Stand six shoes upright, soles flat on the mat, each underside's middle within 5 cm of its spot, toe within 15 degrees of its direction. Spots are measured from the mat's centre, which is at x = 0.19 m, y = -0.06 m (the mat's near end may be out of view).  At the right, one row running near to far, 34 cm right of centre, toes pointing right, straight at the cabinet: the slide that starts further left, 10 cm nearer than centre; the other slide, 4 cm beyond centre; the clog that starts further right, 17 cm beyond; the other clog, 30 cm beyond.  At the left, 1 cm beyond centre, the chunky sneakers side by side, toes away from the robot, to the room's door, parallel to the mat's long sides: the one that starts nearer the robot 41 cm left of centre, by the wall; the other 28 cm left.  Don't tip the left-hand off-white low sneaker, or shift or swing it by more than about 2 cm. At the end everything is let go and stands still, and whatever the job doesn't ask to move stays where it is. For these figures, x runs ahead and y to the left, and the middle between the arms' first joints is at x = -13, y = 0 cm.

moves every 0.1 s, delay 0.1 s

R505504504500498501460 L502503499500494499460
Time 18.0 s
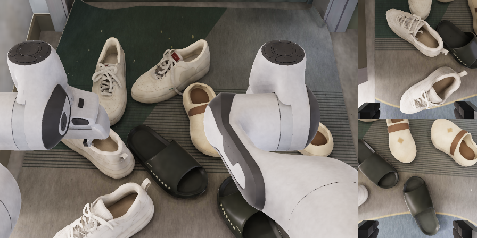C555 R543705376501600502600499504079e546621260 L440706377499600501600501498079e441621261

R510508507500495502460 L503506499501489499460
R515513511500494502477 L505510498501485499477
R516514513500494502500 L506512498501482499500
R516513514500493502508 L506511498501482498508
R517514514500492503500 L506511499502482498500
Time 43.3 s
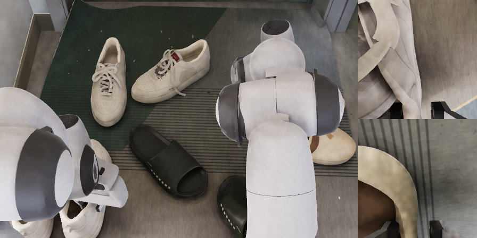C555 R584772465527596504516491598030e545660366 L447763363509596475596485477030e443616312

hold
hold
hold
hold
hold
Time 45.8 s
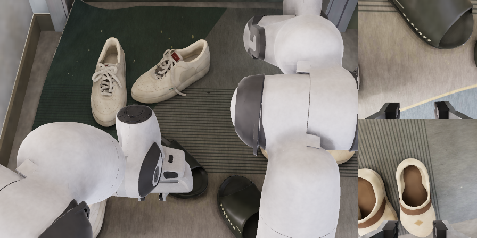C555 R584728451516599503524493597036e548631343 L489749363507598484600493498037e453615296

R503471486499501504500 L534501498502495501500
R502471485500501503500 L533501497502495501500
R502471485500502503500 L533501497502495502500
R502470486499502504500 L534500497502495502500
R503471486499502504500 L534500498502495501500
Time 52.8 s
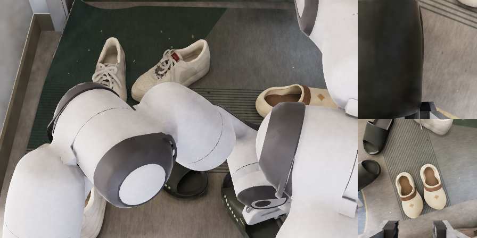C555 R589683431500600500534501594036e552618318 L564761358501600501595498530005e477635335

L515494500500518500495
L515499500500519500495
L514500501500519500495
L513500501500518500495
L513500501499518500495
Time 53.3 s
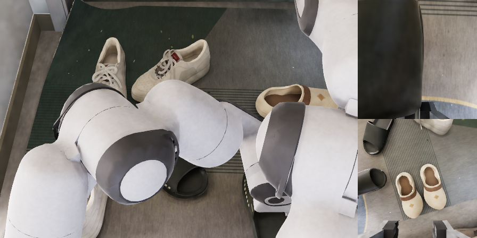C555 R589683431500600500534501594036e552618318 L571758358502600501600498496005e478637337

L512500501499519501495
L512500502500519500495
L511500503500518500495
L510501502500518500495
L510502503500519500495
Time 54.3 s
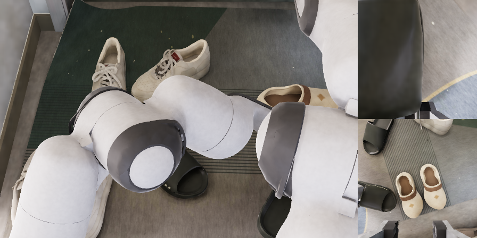C555 R589683431500600500534501594036e552618318 L581757360501600500572499431005e481645343

L508502507499518500495
L508501508500518500495
L508502508500519500495
L509501508500519500495
L508502510500518500495
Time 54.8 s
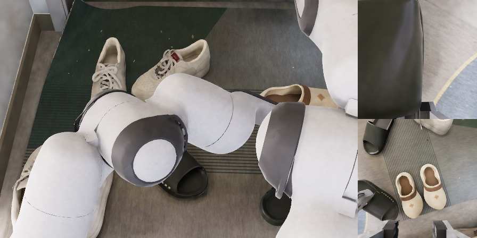C555 R589683431500600500534501594036e552618318 L585758364501600499543498410005e482650347

L507503510500518501495
L508505510500519501495
L509506511500519500495
L508513511500516500495
L507517509500513500495
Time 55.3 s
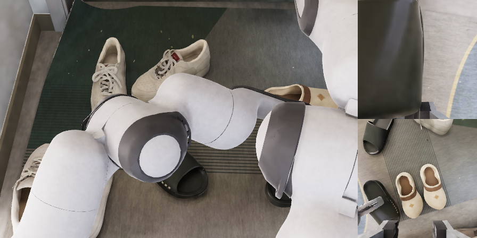C555 R589683431500600500534501594036e552618318 L589760370500600499507499400005e483656350

L505514505500508500495
L503512503
L501511501
L502513500
L502513500
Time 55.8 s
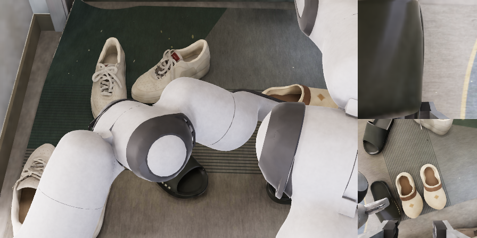C555 R589683431500600500534501594036e552618318 L589767371500600498500498400005e485661352

L502509501
L501508501
L502509500
L502510500
L502507501
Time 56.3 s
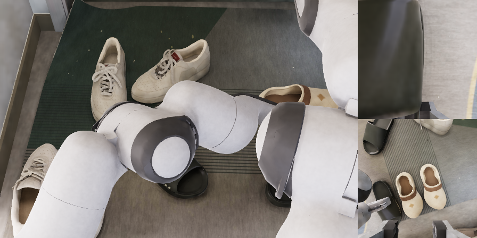C555 R589683431500600500534501594036e552618318 L590771371500600498500498400005e486663353

L501504501501500500525
L501502501501500500525
L501502500500500500521
L501502500
L501502500
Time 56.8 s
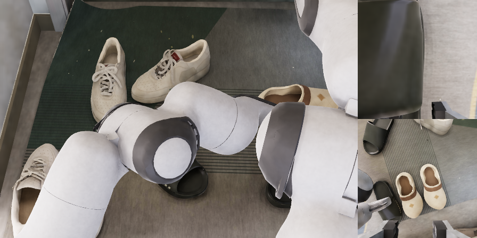C555 R589683431500600500534501594036e552618318 L590771371500600499500499400031e487664353

L501502499
L501501500
L500501500
hold
hold
hold
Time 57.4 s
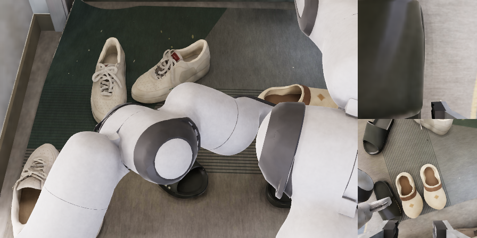C555 R589683431500600500534501594036e552618318 L590772371500600498500498400030e487664353

hold
L500485500
L500470500
L493460501500498501500
L486464501500497501500
L487480500
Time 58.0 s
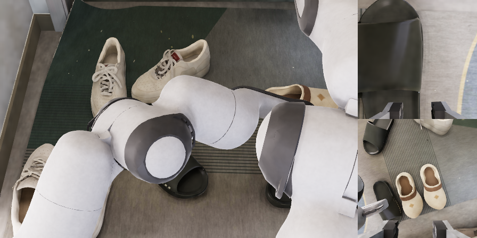C555 R589683431500600500534501594036e552618318 L589760372500600499501499400030e484657351

L482486500500495500500
L475487500500492500500
L467484502500492500540
L466484502500492499540
L468488501500491499533
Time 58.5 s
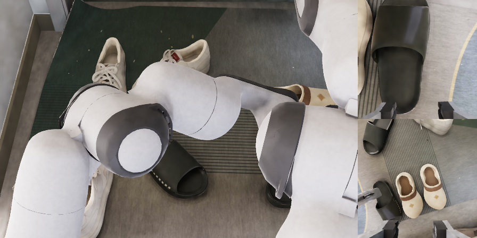C555 R589683431500600500534501594036e552618318 L577751373499600499513499401055e475645348

L468489500500491500512
L467488500500492500500
L468487501500492500500
L467488501500491500500
L468489501500491500500
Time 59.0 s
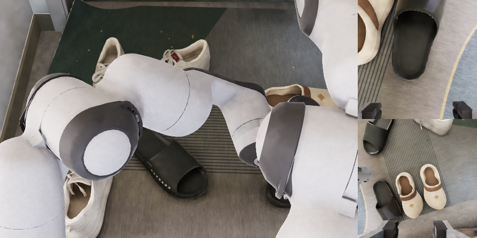C555 R589683431500600500534501594036e552618318 L559744375500600499531499405076e463633340

L468489500500491500500
L467489500500491500500
L467489501500492500500
L467489501500492500500
L468490500500491500500
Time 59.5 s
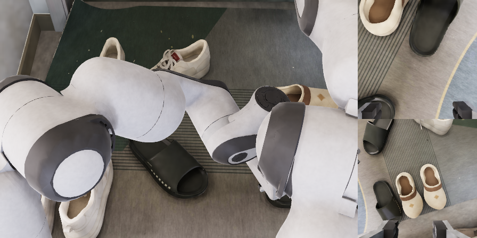C555 R589683431500600500534501594036e552618317 L542739376500600499547499412076e456623327

L468490500500492500500
R492506499501501500500 L468490500500492500500
R484512498501502500500 L467490501500491500500
R475518496501503500500 L467490501501492500500
R473519496500504499500 L468490500501492500500
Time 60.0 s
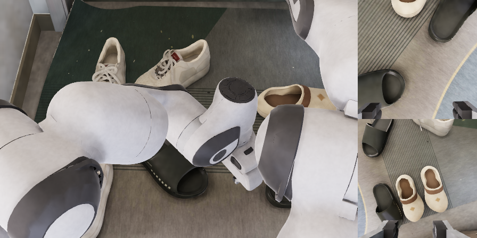C555 R585686431499600500536500593036e551618316 L527734377500600499560499420076e455617311

R473519495500504499500 L468491500500491500500
R473520496500503499500 L468491501499491500500
R474520495501503499500 L467491502499492500500
R474519495501503499500 L468491501500492500500
R473519495501503500500 L468491500500492501500
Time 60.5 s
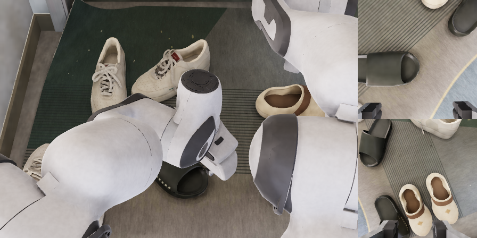C555 R570696429500600500542500591036e549617314 L510728379500600499572499431076e458616291

R473519496501503500500 L468491500500492501500
R474520496501504500500 L468491501500491500500
R473520496500504499500 L467491501500491500500
R473519496500503499500 L467492500500492500500
R473519496501503499500 L468491500499492500500e496502486
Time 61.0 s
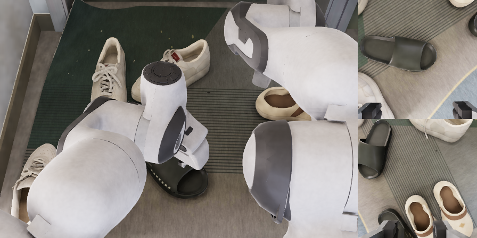C555 R554707426500600500548500588036e547617313 L491723380500600500584500446076e459617279

R474520496501503500500 L468491501499491500500e496502487
R474521496501503500500 L467491501500491501500
R473520497500504500500 L467492501500491501500
R473520497500504500500 L467492500500491501500
R473520497501503500500 L467492502499492501500
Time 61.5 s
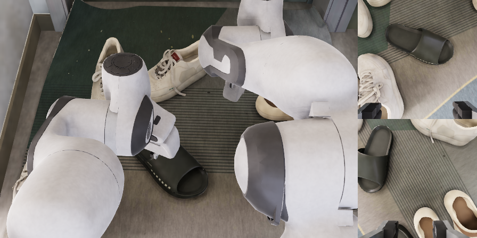C555 R542717424500600500553500585036e545617315 L476718381501600500591500459076e459619273

R474520497501503500500 L467491501499492501500
R473521496500503500500 L467491501500491501500
R473520497500504500500 L467491501500491501500
R473520498501504500500 L467492501499491501500
R473520497501503499500 L467492502499491500500
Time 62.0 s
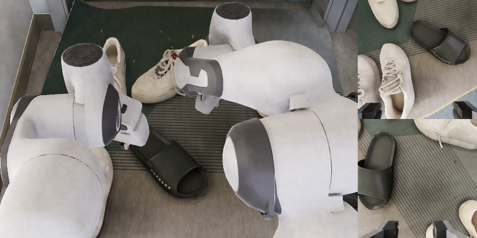C555 R526728422500600501558499581036e541619320 L457713382500600500597500477076e460620270

R473521496501503499500 L467491502500491500500
R474521497501503500500 L468491501500492501500
R474520497501503500500 L468491501499492501500
R474520497500504500500 L467491501499491501500
R473520497500503500500 L471493501499492501500
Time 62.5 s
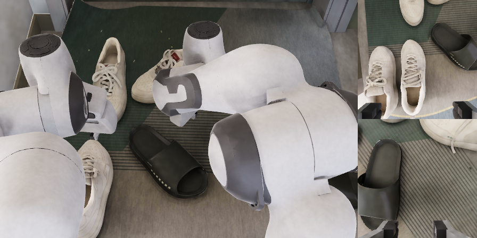C555 R512739420500600501563499577036e537621325 L440708384500600501600500494076e461620271

R475520498501503500500 L477495501499494501500e495497506
R485512499 L488498501499496500500e495497504
R488510499 L495499500
R489509499500502499500
R486512499
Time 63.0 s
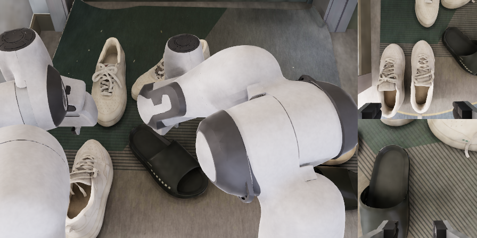C555 R503745419500600501566499575036e533624329 L434707384501600501600499500076e461619273

R487511499
R495504500
R497504500500501500500
R496505500
R494507500
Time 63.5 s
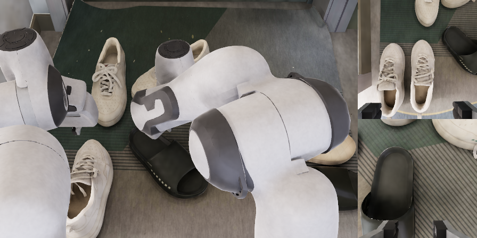C555 R499749418501600501567499574036e531625332 L434707384500600501600500500076e461619272

R494506500
R495506500501501500500
R495506500
R496505500
R498502500
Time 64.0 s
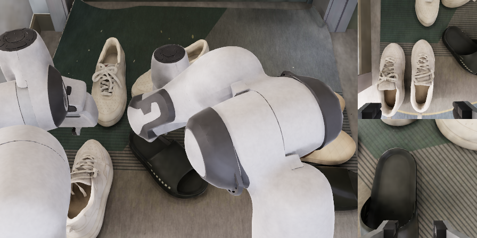C555 R497752418501600501568498574036e529627333 L434707384500600500600500500076e461619272

hold
hold
hold
R501508500
R501515499500501500500
R501525500
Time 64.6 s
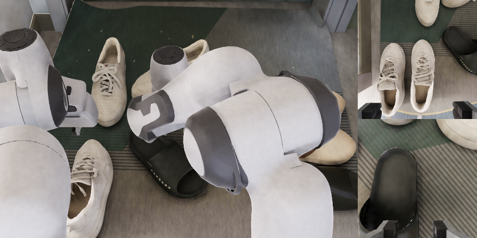C555 R497754418501600501568498573036e529628335 L434707384500600500600500500076e461619272

R500529500
R500527501
R500523502
R500517502
R499515501
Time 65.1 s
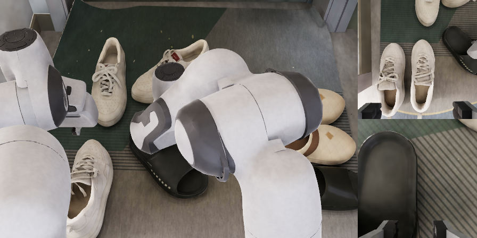C555 R497768418501600501568498573036e526634342 L434707384500600500600500500076e461619272

R499512501
R499509501
R500504501500501500464
R500501501500501500464
R500500501500500500480
